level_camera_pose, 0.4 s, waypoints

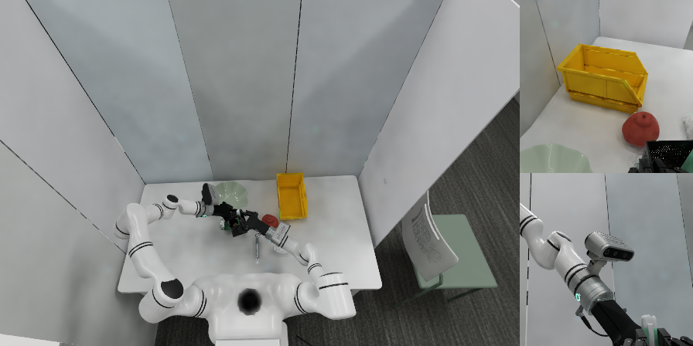R -93 1121 552, -85 -16 50, 50 2 86, 15. L -121 1185 597, 70 67 25, 34 0 -94, 3. Camera 1371, -1 82 57, 100 1 0
R477780388415484550550502586015 L470796399570567525534500406003

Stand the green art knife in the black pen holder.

R477785388415485550550503586000 L470796399570567525534500406000
